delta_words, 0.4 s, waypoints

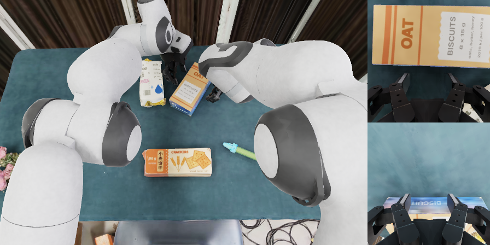R 98 814 505, -37 91 18, -47 -1 -88, 60. L -30 826 588, 25 96 -15, -47 -2 -88, 60. Camera 857, -1 91 42, 100 2 0

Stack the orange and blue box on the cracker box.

R left 26 down 19 away 27 tipaway 1 cw 1 open 1 L right 25 down 8 near 13 tipaway 1 cw 2 tipright 1 open 1
